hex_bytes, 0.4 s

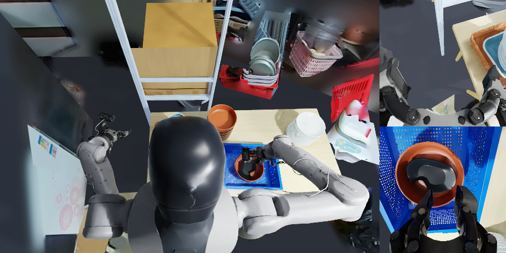R 372 1103 358, -28 96 10, 6 -8 99, 36. L -362 993 489, 20 58 79, 97 1 -25, 121. Camera 1246, 1 89 45, 100 -2 0

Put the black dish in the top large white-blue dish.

7776BA8738916B40F7B35800800800800800800000
